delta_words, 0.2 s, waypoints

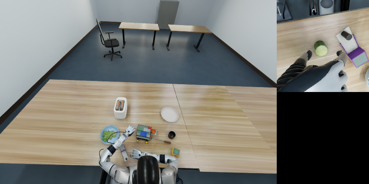R 0 1097 214, -19 97 16, -97 -21 15, 53, tips 11 65 137, 12 135 135, -5 80 89, -20 82 88, -33 86 82. L -20 997 395, 16 96 20, 58 -26 77, 30, tips -5 78 132, -6 122 132, 7 81 87, 20 83 85, 34 87 79. Camera 1147, 2 74 68, 100 -3 0

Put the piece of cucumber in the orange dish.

R right 1 down 21 away 2 tipaway 0 close 2t500500500i500500500r500500500 L right 0 open 3t500500500i500499500
